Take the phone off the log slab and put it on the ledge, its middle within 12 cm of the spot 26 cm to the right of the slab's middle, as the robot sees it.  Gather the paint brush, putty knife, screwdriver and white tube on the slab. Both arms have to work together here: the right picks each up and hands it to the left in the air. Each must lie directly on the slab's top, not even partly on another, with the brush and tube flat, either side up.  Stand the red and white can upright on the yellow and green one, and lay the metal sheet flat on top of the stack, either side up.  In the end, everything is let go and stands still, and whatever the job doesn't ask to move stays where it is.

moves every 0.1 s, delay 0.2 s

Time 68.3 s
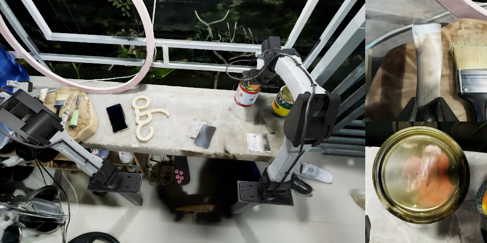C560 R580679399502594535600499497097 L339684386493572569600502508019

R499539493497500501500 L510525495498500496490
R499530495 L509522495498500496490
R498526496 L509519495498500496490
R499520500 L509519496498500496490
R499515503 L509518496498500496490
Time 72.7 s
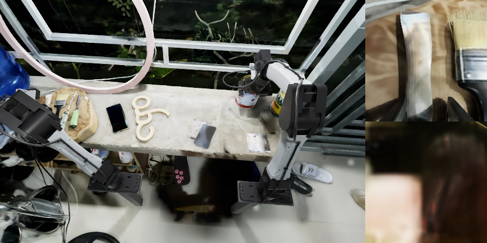C560 R580689400501597524600499497098 L345694381501577564599491510036

R500428499509500500490 L496415487505501510500
R500440499509500500490 L494428493507502512500
R504436499511501500490 L502433488505502512500
R508430498511502500490 L515439478500502508500
R511428498511502500490 L519439474499501508500
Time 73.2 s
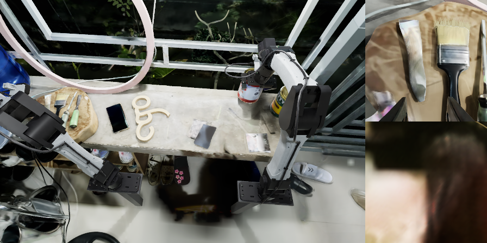C560 R580679400501597523600499497098 L346677375500578562599492510036

R511433501512502500490 L510437480501501512500
R509442501511502500490 L507445485502501511500
R505454497509501500490 L503460491503502509500
R504462496508500500490 L502465493503502508500
R504465495507500500490 L502467493503501508500
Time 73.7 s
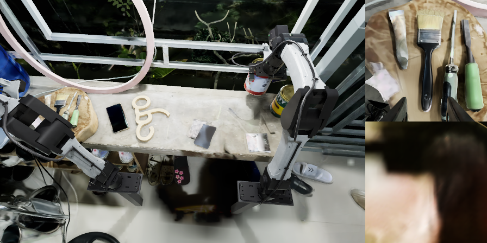C560 R585666401502596527600499494098 L355663364500583556599492511036

R505464495507500500490 L502465494504501509500
R504463497507501500490 L501465495504501509500
R503466498507500500490 L501467497504501508500
R501470497507500500490 L499471499505501508500
R501474497506500500490 L499472499505501508500
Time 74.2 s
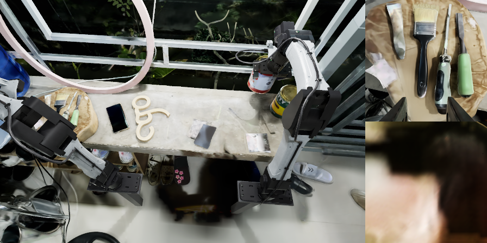C560 R588662401503596528600499493098 L357660361501585553599492512036

R501474496505500500490 L500471498505501508500
R502473496505500500490 L501470498504501508500
R502474497506500500490 L501470499505502508500
R500476498506500501490 L499472500505502508500
R498478498505500501490 L498475502506501507500
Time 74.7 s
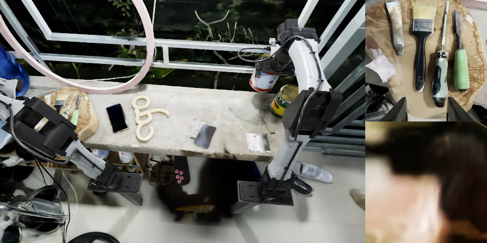C560 R590660400503596528600498493098 L358657359500586552599493512036

R497478498505500501490 L497476503506501507500
R497478498505500501490 L498477503506501507500
R497478497505500500490 L498477503506501507500
R497480498505500500490 L498477503506501507500
R497483497504500500490 L498480503505501506500
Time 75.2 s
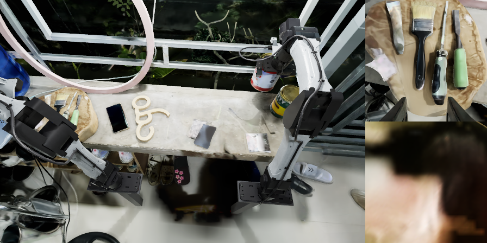C560 R590659401503596529600499493098 L358656359499585552599494512036

R497486497504500500490 L499487504504501504500
R498488497503500500490 L500495503503501501500
R499489497503500500490 L499499502
R499489497503500500490
R499492498
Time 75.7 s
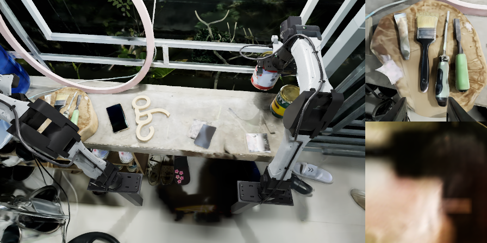C560 R590657400503595530600499493098 L358651359496583556599498511036

R500496499
hold
R500504501
R500504501
R509504497
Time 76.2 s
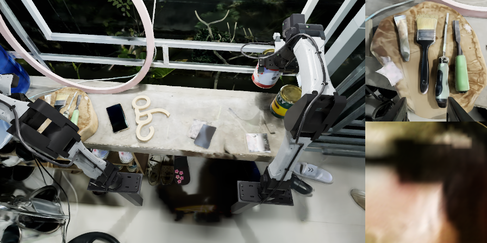C560 R590654400503594533600499493098 L358651359495583556599498510036

R519504493
R530504487
R539504482
R543505479
R542506480499498499490
R536508481498496500490
R532509483498495501490
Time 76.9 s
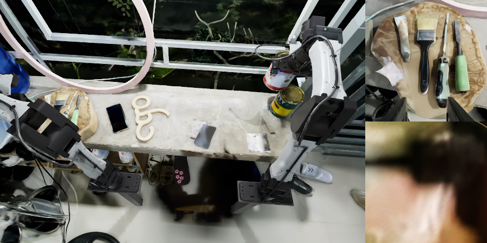C560 R607653393505594533599499488098 L358651359495583556599498510036

R526509485498495501490
R522509485498495502490
R515511488498495502490
R510514489498495503490
R503518492498495503490
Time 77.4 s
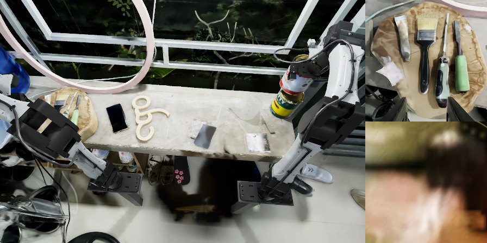C560 R620653388506594533599497489098 L358651359495583556599498511036

R499521496499496503490
R496521498499496503490
R495520497499497504490
R495515497499497504490
R496513497499498503490
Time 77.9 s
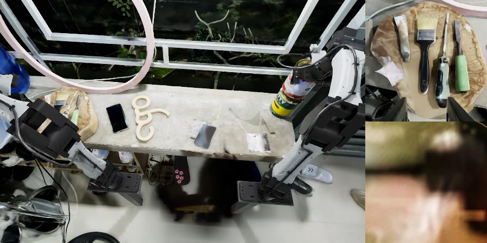C560 R621657387505594533600498491098 L358651359496583556599498511036

R497512498500498503490
R497514498499498503490
R496515497499498503490
R496516497499498503490
R496516497499499503490
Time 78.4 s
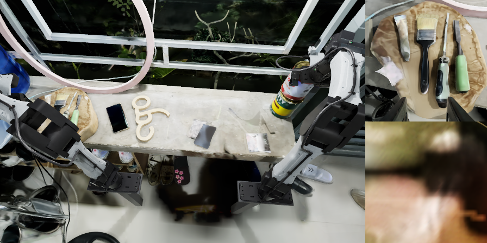C560 R621659387505594533600498492098 L358651359496583556599498511036

R496513497499499503490
R496510497499499503490
R496508497499498503490
R497508497499498503490
R497508497499498503490
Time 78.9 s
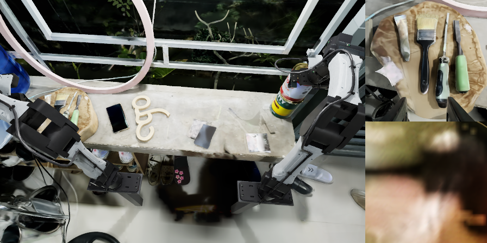C560 R621661387505594533600498492098 L358651359496583556599498511036

R496508497499499503490
R497507498499499503490
R497505499
R498504499
R498504499
R498506500
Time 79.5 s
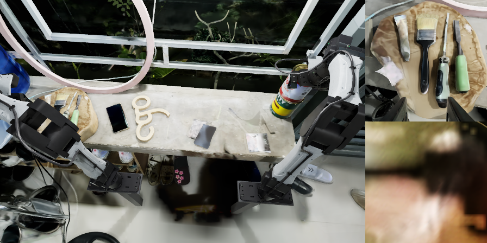C560 R621662386503594533600499492098 L358651359496583556599498511036

R498508500
R498510500
R498512500
R498515500
R500500500500500500490
